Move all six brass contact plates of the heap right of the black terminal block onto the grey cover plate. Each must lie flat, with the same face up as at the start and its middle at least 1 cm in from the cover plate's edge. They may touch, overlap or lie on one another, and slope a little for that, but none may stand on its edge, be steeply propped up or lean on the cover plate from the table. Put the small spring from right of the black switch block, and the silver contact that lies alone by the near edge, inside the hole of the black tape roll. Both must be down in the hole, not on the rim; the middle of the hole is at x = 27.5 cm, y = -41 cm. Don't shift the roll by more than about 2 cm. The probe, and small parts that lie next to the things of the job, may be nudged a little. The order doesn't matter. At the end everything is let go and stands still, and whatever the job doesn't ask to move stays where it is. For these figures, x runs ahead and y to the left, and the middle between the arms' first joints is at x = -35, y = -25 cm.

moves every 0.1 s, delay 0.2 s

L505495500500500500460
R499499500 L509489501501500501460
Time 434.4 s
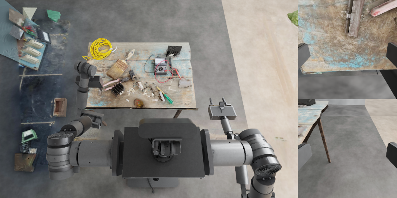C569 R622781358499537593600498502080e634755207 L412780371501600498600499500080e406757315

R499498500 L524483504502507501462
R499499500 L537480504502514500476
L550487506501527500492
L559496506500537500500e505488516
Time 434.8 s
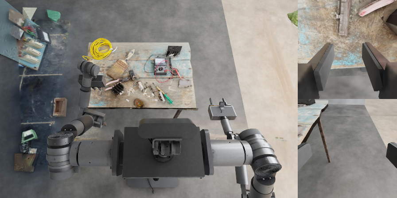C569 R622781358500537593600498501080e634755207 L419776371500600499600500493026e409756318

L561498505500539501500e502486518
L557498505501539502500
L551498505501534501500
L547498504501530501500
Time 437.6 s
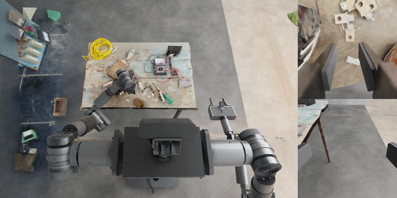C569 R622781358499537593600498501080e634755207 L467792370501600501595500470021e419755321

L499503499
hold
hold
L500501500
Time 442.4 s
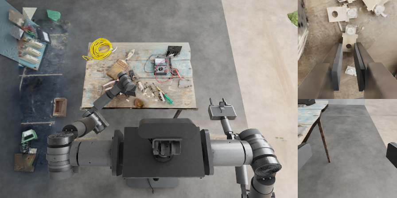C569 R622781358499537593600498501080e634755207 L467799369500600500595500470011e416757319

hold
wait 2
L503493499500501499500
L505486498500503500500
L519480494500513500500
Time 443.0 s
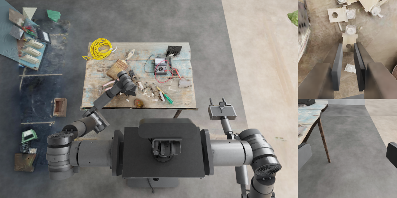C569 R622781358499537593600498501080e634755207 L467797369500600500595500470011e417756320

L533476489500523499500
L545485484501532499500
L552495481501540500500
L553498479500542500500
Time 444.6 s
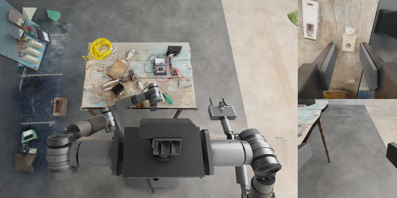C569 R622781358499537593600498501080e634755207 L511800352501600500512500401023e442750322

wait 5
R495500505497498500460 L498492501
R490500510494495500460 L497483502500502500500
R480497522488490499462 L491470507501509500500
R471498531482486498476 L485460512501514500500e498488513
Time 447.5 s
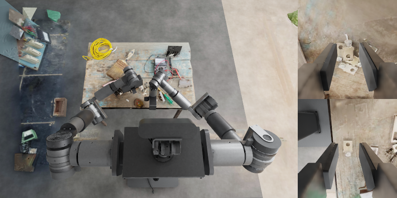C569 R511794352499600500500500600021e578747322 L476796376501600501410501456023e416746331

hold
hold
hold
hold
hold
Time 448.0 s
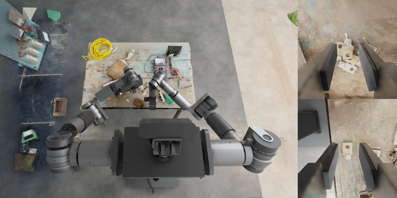C569 R511795352500600499500501600021e578747322 L476796376501600500410501456023e417747330

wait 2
R500501500
R500502500
R501503499
R501503499
R500503499
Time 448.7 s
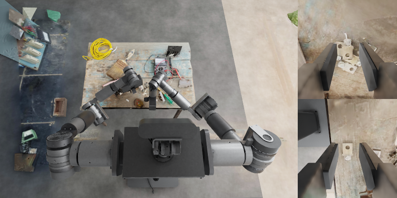C569 R511796352500600499500501600021e578747321 L476796376501600500410501456023e418747329

R500502500501500500500
R501502500
R501503499
R500503500e503498505
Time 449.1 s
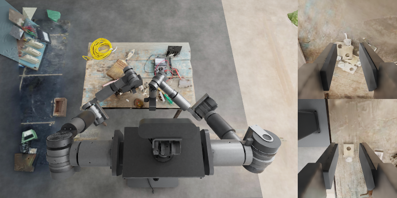C569 R511797352500600500500500600021e579748321 L476796376501600500410501456023e418747329

R500502500e503497506
R502502502
R500503501
R500503500
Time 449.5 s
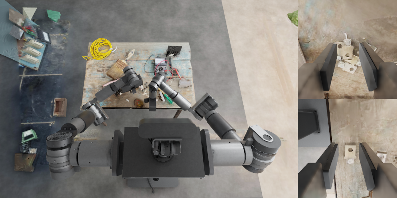C569 R511798351500600500500500600021e580748322 L476796376501600500410501456023e418747329

hold
R500501500
R500502500
R500503500
R500502500
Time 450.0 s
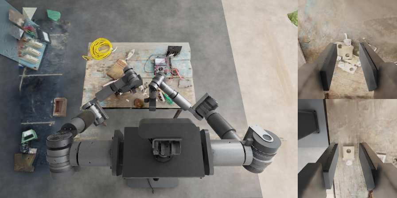C569 R511799352500600500500500600021e580748322 L476796376501600500410501456023e418747329

R500502500
R500502500
R500502500
R501502500e503498504
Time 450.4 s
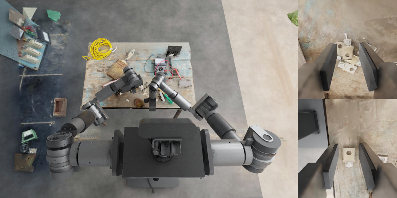C569 R511800352500600500500500600021e580748322 L476796376501600500410501456023e418747329

R501502500e503498505
R501502502
R500500500
R500500500
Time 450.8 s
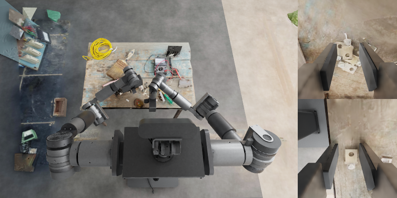C569 R511801351500600500500500600021e581748322 L476796376501600500410501456023e418747329

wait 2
R500501500500500500495
R500502501500500500495
R500501501500500500495
R500500501500500500495
R501500500500500500495
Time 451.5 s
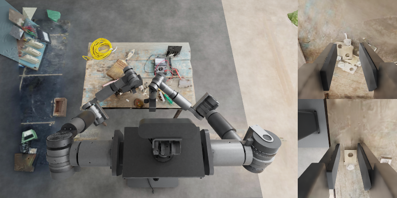C569 R511801351500600500500500600017e581748322 L476796376501600500410501456023e418747329

R501499501500500500495
R500499500500500500495
hold
hold
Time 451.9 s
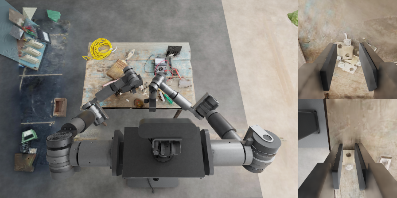C569 R511801351500600500500500600012e581748322 L476796376501600500410501456023e418747329

hold
R500496500500500500508
R500493500
R500492500
R500491501
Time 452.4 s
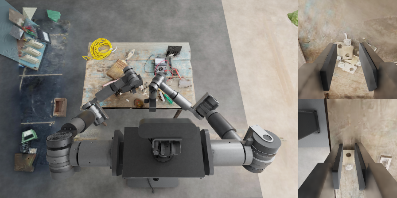C569 R511800351500600500500500600012e581748322 L476796376501600500410501456023e418747329

R500495501
R499498500
hold
hold
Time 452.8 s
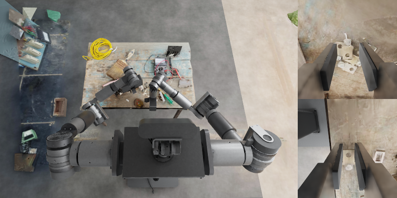C569 R512798352500600500500500600012e581747323 L476796376501600500410501456023e418747329

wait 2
L500501500500501500477
L500502501500501500477
L500503501
L500503500
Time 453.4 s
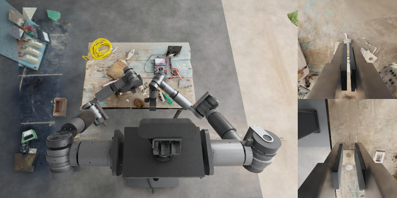C569 R512797352500600500500500600012e581747323 L476796376501600500410501457001e418747329

L500502500
L500502500e505504496
L500503500e506505496
L502503498
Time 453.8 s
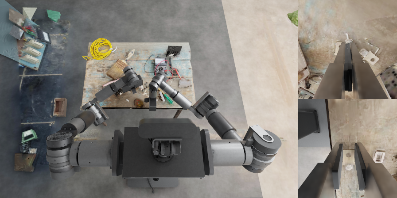C569 R512797352500600500500500600012e581747323 L476797377501600501410501457000e418748329

L501503499
L501502500
L500502500
L500502500
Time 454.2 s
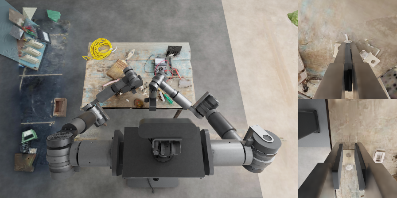C569 R512797352500600500500500600012e581747323 L476798376501600500410501457000e419749328

L500502500
L500502500
L500503500
L500503500
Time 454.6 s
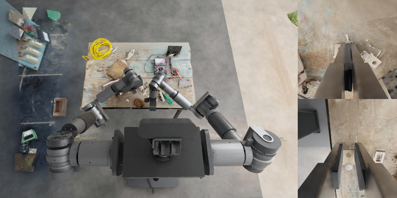C569 R512797352500600500500500600012e581747323 L476799377501600500410501457000e419749328

L500502500
L500500500
hold
L500500500
L500499500
L500498500
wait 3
L500501497
L499502493
L498502488
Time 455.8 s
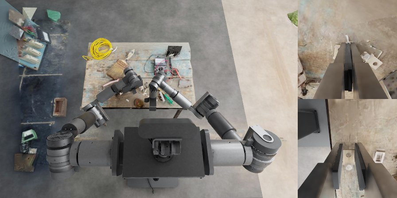C569 R512797352500600500500500600012e581747323 L476799377501600501410501457000e419750327

L497501485
L497501484
L498501484
L498501487e503510488
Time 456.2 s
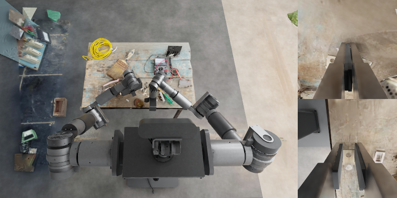C569 R512797352500600500500500600012e581747323 L475800372501600500410501457000e418752325

L498501491e504509489
L501497494
L501493498
L499491507500500500521
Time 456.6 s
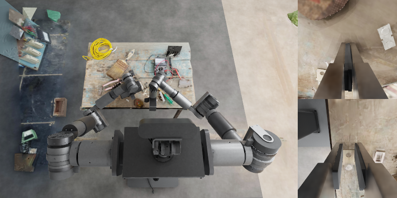C569 R512797352500600500500500600012e581747323 L474800367500600500410500457000e418755321

L496491513500500500521
L496495512500500500508
L497498509
L499499504
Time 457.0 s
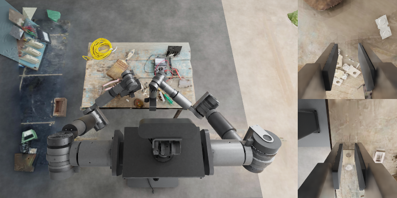C569 R512797352500600500500500600012e581747323 L473796369501600500410501457020e418753323

hold
hold
hold
L501501501500500500479
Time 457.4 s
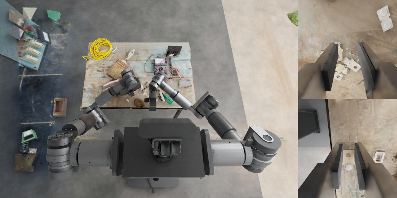C569 R512797352500600500500500600012e581747323 L473796371500600500410501457021e418753324

L501501501500500500479
L501501501
L502501501
L502501501
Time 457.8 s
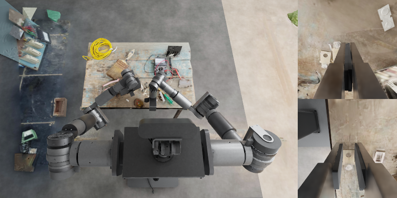C569 R512797352500600500500500600012e581747323 L473796371500600500410500457000e418752324

L502501501
L502501502501501500500
L502501502
L501501501
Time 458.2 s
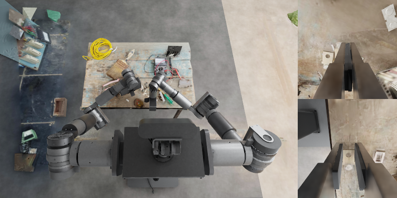C569 R512797352500600500500500600012e581747323 L474797372501600500410501457000e418752324

L501502501
L502501501
L502501501
L502501501500501500500
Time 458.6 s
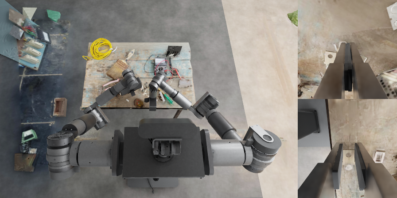C569 R512797352500600500500500600012e581747323 L474798372501600501410501457000e419752324

L502501501
L502501501
L501501501
L501502501
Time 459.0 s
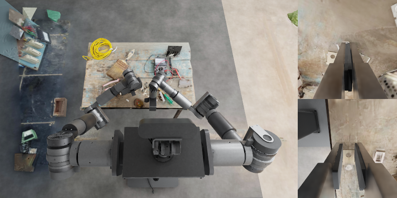C569 R512797352500600500500500600012e581747323 L475798373501600501409501458000e419752325

L500502501
L500502500
L500502500
L500502500
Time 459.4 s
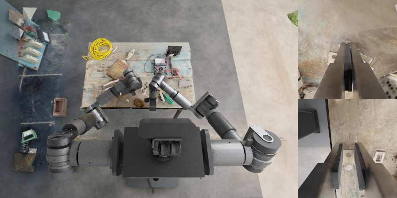C569 R512797352500600500500500600012e581747323 L475799373501600501409501458000e419752325

hold
L500502500
L500502500
L500502499
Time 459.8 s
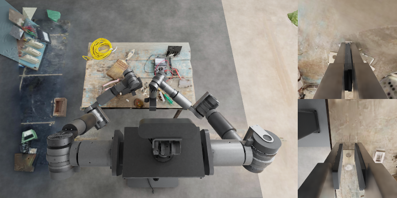C569 R512797352500600500500500600012e581747323 L475799373501600501409501458000e419752325

L500502499
L500502500
L500500500
L500500500
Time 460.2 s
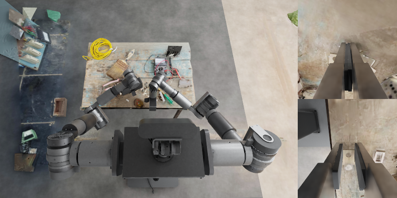C569 R512797352500600500500500600012e581747323 L476800373501600501409501458000e419752324

L500500500
L500498499
L500498499
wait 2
L502501497
L503502494
L505501489
L507501486
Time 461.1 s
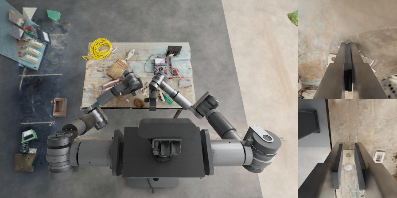C569 R512797352500600500500500600012e581747323 L476800373500600501409501458000e419753324

L506501488
L504501490
L502497495
L501492498
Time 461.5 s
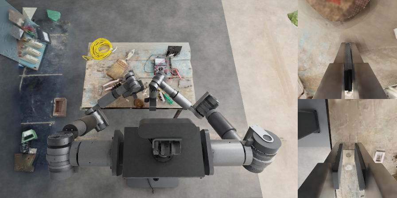C569 R512797352500600500500500600012e581747323 L478800368500600501409501458000e420754322

L498491507500500500522
L495491514500500500522
L495494513500500500508
L497498509
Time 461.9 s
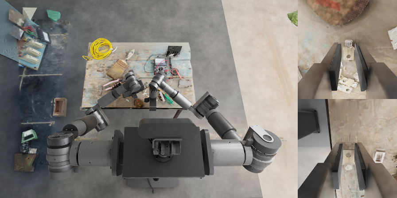C569 R512797352500600500500500600012e581747323 L478797368500600501409501458017e421754323

L498500504
hold
hold
hold
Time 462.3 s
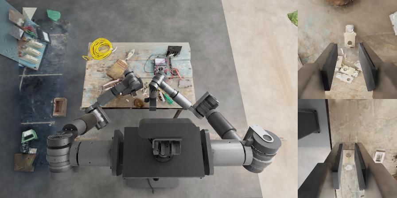C569 R512797352500600500500500600012e581747323 L477796371500600501409501459021e420752325

L500501500
L500502500
L499502500
L500502499
L500503499
L500503499
L499503499
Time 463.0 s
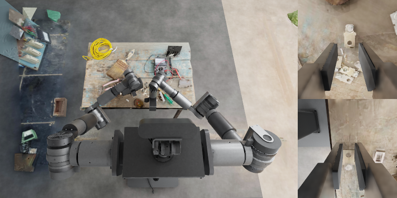C569 R512797352500600500500500600012e581747323 L476797371501600501409501459021e420752325

L500502499
L500502500
L500502500
L500502500
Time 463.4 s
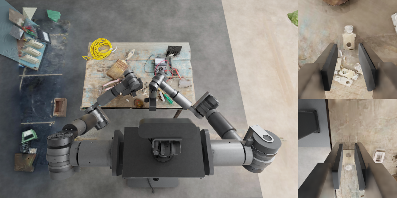C569 R512797352500600500500500600012e581747323 L476798371501600501409501458021e420752324

L500503500
L500503500
L500503499
L500503499
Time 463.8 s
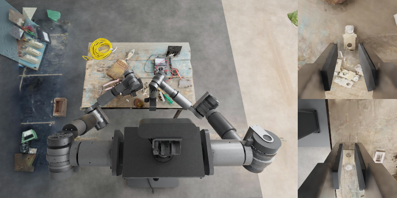C569 R512797352500600500500500600012e581747323 L476799371501600501409501458021e420753324

L500502500
L500502500
L500502500
L500502500
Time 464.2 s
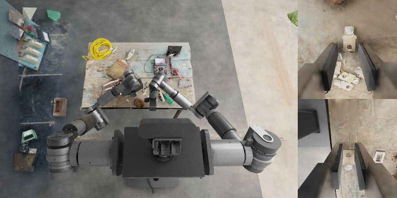C569 R512797352500600500500500600012e581747323 L476800371501600501409501458021e420753324

L500502500
L500502500
L500503500
L500502500
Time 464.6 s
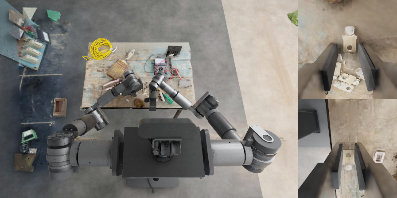C569 R512797352500600500500500600012e581747323 L476800371501600501409501458021e420753323

L500500500
hold
L500500500
L500499499
L500498499
hold
L500501500500500500495
L500502500500500500495
L500501500500500500495
